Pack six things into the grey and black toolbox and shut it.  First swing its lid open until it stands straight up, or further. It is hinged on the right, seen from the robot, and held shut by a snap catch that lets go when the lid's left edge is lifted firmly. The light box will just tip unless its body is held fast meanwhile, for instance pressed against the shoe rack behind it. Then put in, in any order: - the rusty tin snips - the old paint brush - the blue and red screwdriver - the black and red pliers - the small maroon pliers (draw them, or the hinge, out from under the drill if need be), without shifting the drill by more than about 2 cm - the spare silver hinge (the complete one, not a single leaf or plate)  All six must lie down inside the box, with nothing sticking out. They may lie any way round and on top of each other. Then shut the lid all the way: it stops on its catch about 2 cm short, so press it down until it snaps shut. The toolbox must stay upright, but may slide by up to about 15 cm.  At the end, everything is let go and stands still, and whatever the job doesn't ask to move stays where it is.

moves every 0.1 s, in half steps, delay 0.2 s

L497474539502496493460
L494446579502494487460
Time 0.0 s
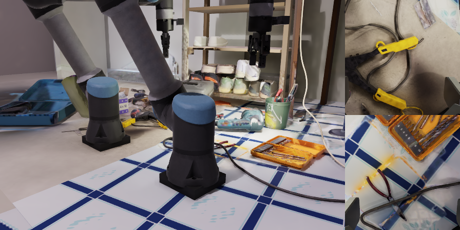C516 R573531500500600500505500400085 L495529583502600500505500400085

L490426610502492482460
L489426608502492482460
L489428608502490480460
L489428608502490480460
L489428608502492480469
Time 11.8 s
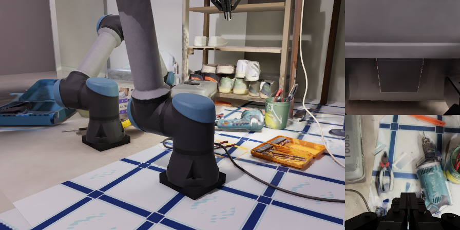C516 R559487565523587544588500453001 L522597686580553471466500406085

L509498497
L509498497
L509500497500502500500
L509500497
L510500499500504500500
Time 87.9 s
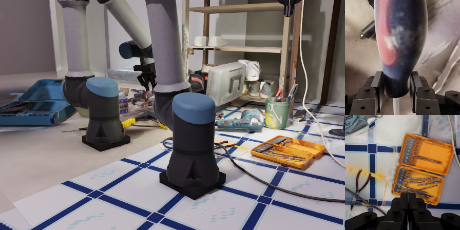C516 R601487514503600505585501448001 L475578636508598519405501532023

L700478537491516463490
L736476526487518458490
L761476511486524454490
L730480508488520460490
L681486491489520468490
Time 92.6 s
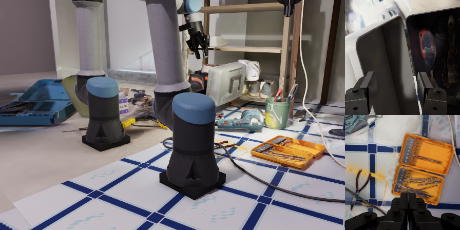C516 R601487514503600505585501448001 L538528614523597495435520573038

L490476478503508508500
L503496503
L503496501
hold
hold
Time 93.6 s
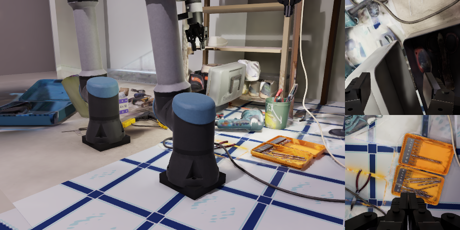C516 R601487514503600505585501448001 L533521605513599497441510580049

hold
hold
L503512497
L507546483
L513592464501502504500
L513638440501506508500
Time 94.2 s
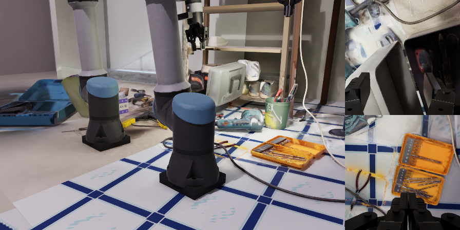C516 R601487514503600505585501448001 L533522605513599497441510580049

L504670422501508510500
L488692407501508510500
L466700399501508510500
L445694399501508510500
L425678403503508509500
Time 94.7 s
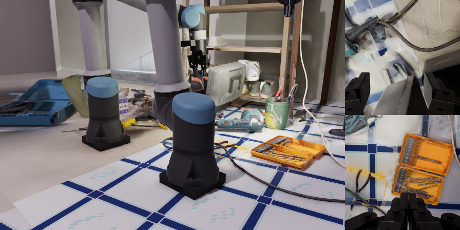C516 R601487514503600505585501448001 L534555589508600497444506583049

L414656414503508509500
L414626431505506507500
L425592450502506506500
L449556469
L476524487
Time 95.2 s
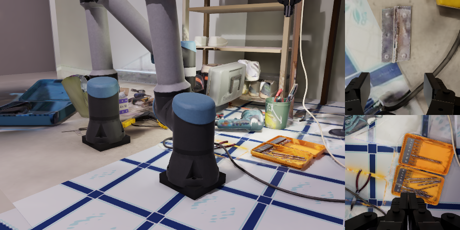C516 R601487514503600505585501448001 L516593569501600500449501586049

L494508496
hold
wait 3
L499524496
L497566491
L493582487
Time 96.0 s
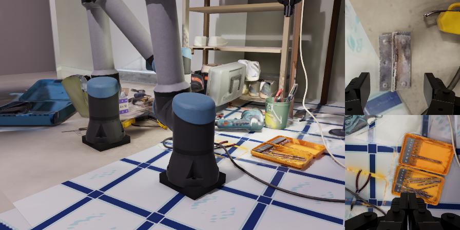C516 R601487514503600505585501448001 L513596568500600500450500587049

L493556492
L497518497
hold
hold
hold
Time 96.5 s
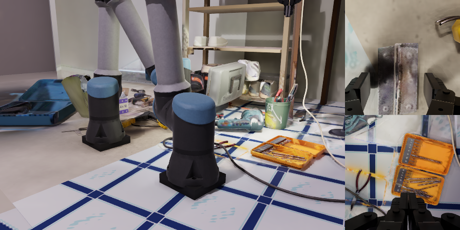C516 R601487514503600505585501448001 L512607566500600500450500587049

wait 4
L498502501
hold
L500502500
L500502500
hold
hold
hold
L500502500
hold
hold
L500500500
L500500500
hold
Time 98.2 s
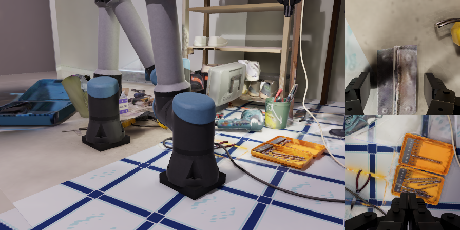C516 R601487514503600505585501448001 L512607566500600500450500587049

hold
hold
hold
L502498499
hold
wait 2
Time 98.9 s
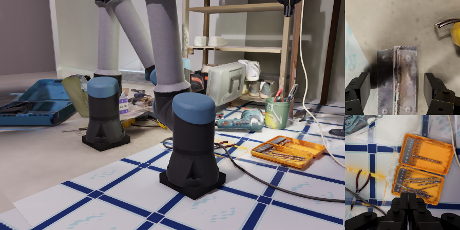C516 R601487514503600505585501448001 L512607566500600500450500587049

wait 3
L503500501500502500460
L502500499500502500460
L500500500500502500460
L500500500500500500465
L498500501500500500466
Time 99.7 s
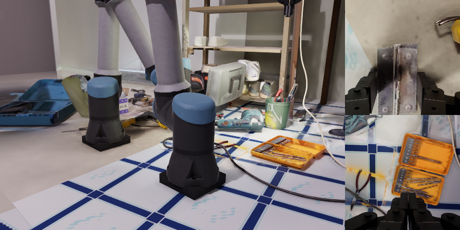C516 R601487514503600505585501448001 L512607566500600500451500587035

L498500501500500500466
hold
hold
hold
hold
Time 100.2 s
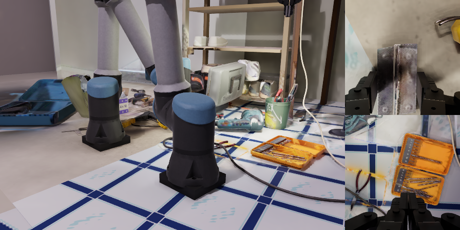C516 R601487514503600505585501448001 L512606566500600500451500587035

L498488501
L500476500
L503432508500498500490
L505398515
L517382547502490499490
L524396574502484499490
L533412599502478499490
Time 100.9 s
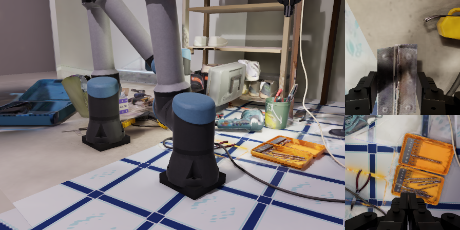C516 R601487514503600505585501448001 L512594568499600500450500586035

L532418603499478498490
L534424607500478500490
L532424608500476500490
L534424607500476500490
L532422608500476500490
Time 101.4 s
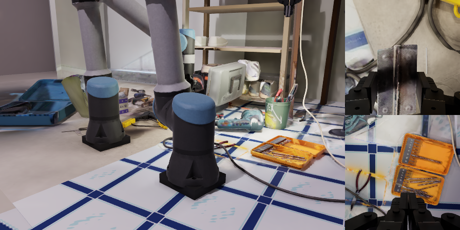C516 R601487514503600505585501448001 L519575589499600500436500577035

L534424607500478500490
L531424606502478499490
L534424607502478499490
L532424608500476500490
L522452569500484500490
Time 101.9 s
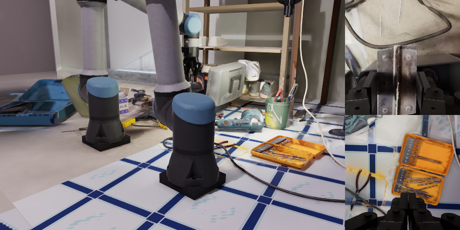C516 R601487514503600505585501448001 L526557613499600500424499564035

L509480531500494500490
hold
hold
hold
hold
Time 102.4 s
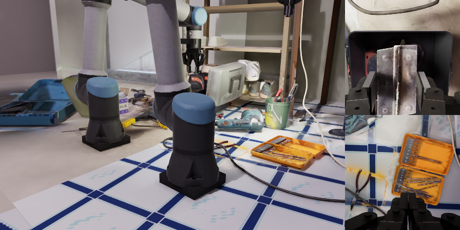C516 R601487514503600505585501448001 L529550624499600500419499558035

L507522508
L519578523
L527654541
L522712550500498500490
L507728544
L492704531
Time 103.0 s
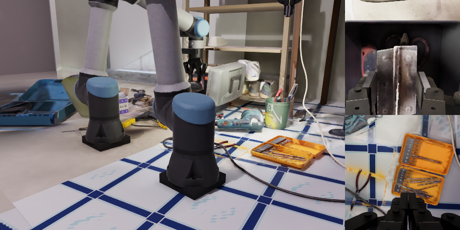C516 R601487514503600505585501448001 L532567629500600501419499558035

L486642515
L489570506
L494520500
L496502499
L496502499
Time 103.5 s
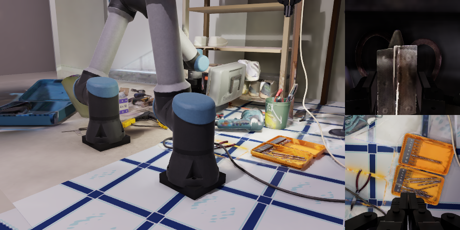C516 R601487514503600505585501448001 L532600634500600501418499557035

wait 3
L499500498498500501523
L499500498498500501523
L500500500500500500523
L501500502500500500518
L500454500500500500507
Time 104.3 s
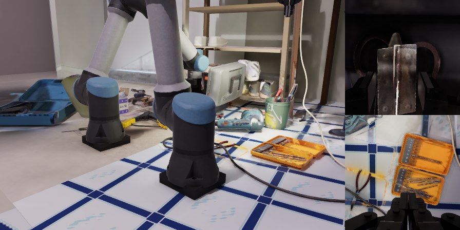C516 R601487514503600505585501448001 L532600634499600500418499557045

L501408497
L502370499
L504368501
L504368501
L504368501
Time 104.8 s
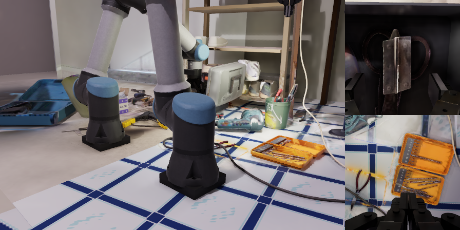C516 R601487514503600505585501448001 L531585634499600500418499557058

L504368499
L504366499
L505366496
L507366495
L513374476495506504500
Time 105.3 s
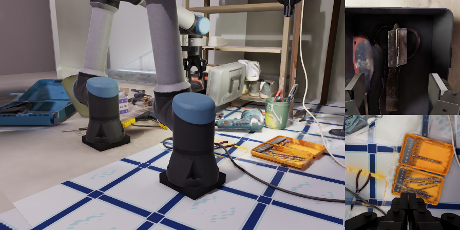C516 R601487514503600505585501448001 L531556634499600500418499557058

L519378459490512508500
L529394432484520514500
L534406418481524517500
L541418405478528521500
L542422402478528521500
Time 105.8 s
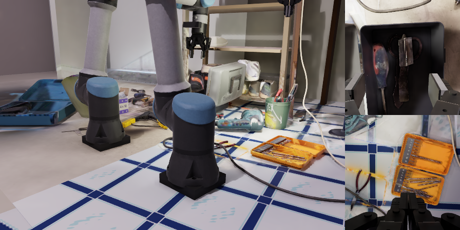C516 R601487514503600505585501448001 L534530626492599493423498564058

L543424400478528521500
L541426401478528521500
L528452435484520514500
L513480472494510506500
hold
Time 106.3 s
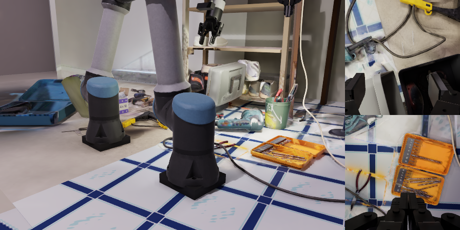C516 R601487514503600505585501448001 L543513605473594480438500579058

hold
hold
hold
L508506493
L527530475
L553564447
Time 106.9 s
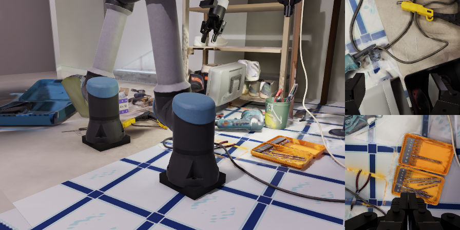C516 R601487514503600505585501448001 L544512603471593479440500580058

L574602416
L584632385
L583656358
L573672334500500500500
L552680318
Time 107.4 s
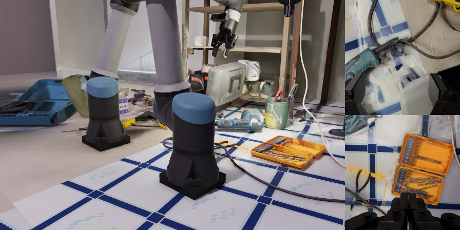C516 R601487514503600505585501448001 L557531587471594479441500580058

L527682308
L500676309498502501500
L474664318
L452646335497502503500
L440624360
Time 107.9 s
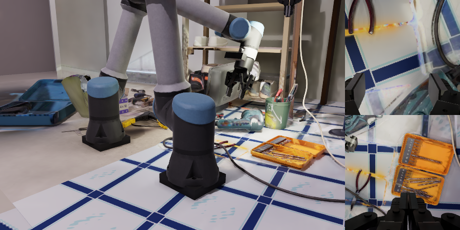C516 R601487514503600505585501448001 L566570545472594479441500581058

L438602386499502504500
L447574417
L463546449
L482522479
L492508496
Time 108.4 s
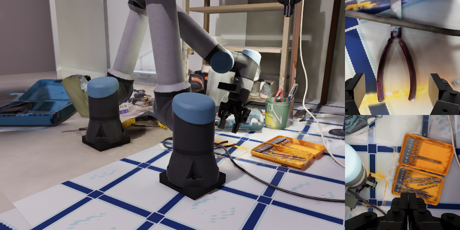C516 R601487514503600505585501448001 L554594518470593479442500582058

L498504501
L498502501
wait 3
L488524491
L467566480
L457582475
L471554483
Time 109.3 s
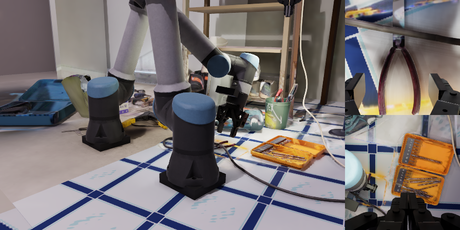C516 R601487514503600505585501448001 L552598516470593479442500582058

L489516493
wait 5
L500502500
hold
hold
hold
hold
L500502500
hold
L500504500
hold
hold
L500500500
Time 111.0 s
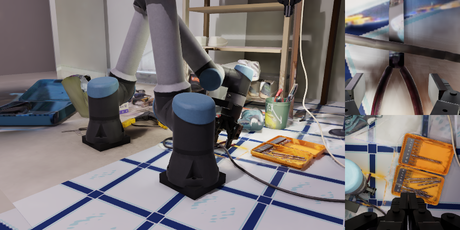C516 R601487514503600505585501448001 L547607513470593479442500582058

hold
L500498500
L501496502
L503494501
L503496501
L504496501
L504496501
L502494499
L502494499
L502496499
hold
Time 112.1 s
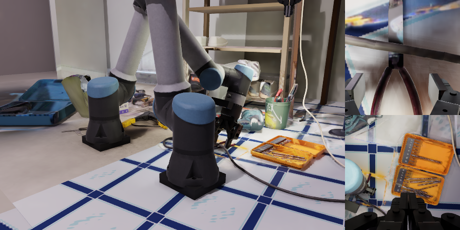C516 R601487514503600505585501448001 L547606513469593479442500582058

hold
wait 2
L500498500500498500460
L500498500500498500460
L500498500498498501460
L501500502498500501460
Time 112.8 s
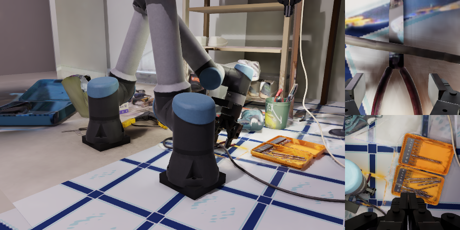C516 R601487514503600505585501448001 L547606513470593479442500581050

L501502502500500500464
L500502500500500500464
L500502500500500500464
hold
hold
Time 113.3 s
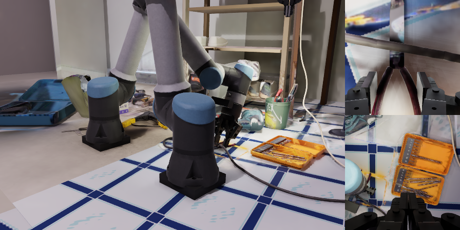C516 R601487514503600505585501448001 L548605513470593478442500581036

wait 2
L509498507
L518496515
L524494519
L526496518
L528498518
L528498520
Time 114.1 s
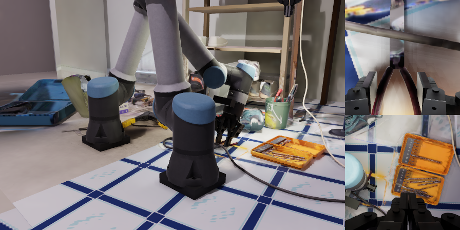C516 R601487514503600505585501448001 L550605515470593478442500581036

L528498520
L520498514
L520500514
L521498516
L528498520
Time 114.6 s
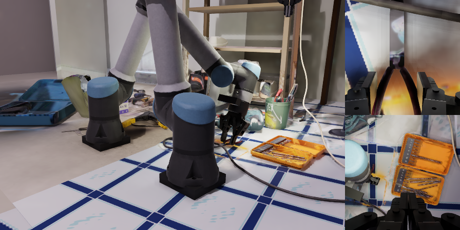C516 R601487514503600505585501448001 L556605519470593478442500581036

L528498520
L519500512
L525486517
L533470522
L529428522
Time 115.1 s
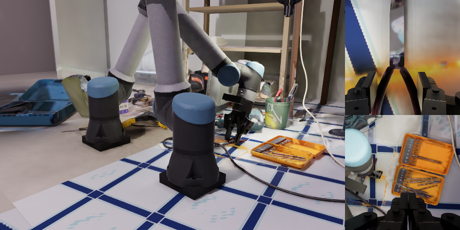C516 R601487514503600505585501448001 L561604523470593478442500581036

L512398511
L501374504
L502372506
L499376526502498499490
L495382544501496497490
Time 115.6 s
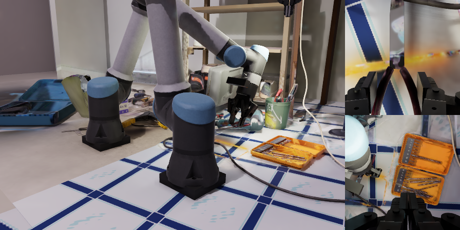C516 R601487514503600505585501448001 L564586526469593478442500581036

L490398574503494497490
L489410589502492495490
L485420601505490496490
L486422603502490495490
L484424603504492494490
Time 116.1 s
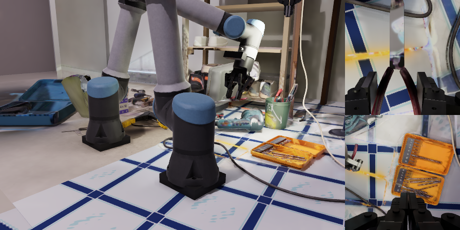C516 R601487514503600505585501448001 L562563539471593479438499579036

L486424603502492495490
L484424603505492496490
L484424603503490497490
L484424603505492496490
L484424603504492494490
